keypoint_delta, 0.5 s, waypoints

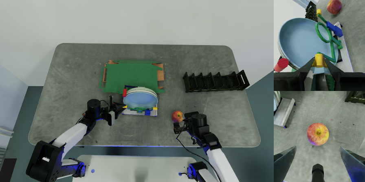R 270 846 228, -10 83 55, 98 0 18, 87. L -57 831 310, 84 35 41, -4 80 -60, 16. Camera 959, 1 90 44, 100 -2 0

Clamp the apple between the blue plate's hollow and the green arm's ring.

R493573548498500500507499500 L500500500501487510499513490
